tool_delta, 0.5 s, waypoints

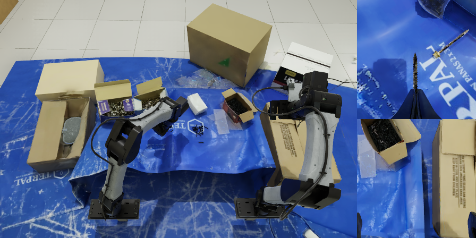R 389 684 468, 0 88 48, 100 1 -2, 98. L -104 918 534, -38 90 21, 53 3 85, 3. Camera 988, -1 84 54, 100 1 0

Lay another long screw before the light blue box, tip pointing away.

R500500500500500500500 L536537476466499566497
